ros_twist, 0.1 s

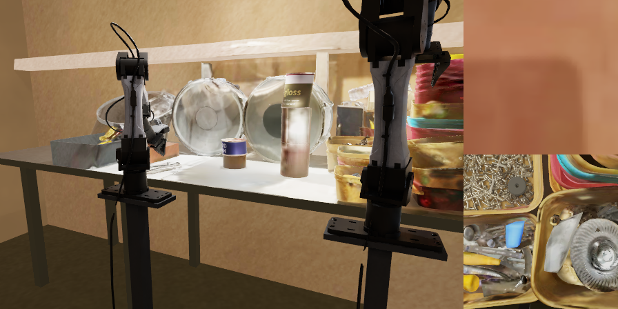R 270 -356 310, 47 -1 -88, 0 -100 1, 93. L 423 563 37, 60 5 -80, -6 -99 -11, 63. Camera -654 -284 280, 89 41 -19, 42 -91 0

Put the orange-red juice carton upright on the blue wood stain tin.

right_twist: {linear: {x: 0.000, y: 0.000, z: 0.000}, angular: {x: 0.00, y: 0.00, z: 0.00}}
right_gripper: {position: 0.094}
left_twist: {linear: {x: -0.007, y: 0.000, z: 0.019}, angular: {x: -0.04, y: 0.02, z: 0.02}}
left_gripper: {position: 0.054}
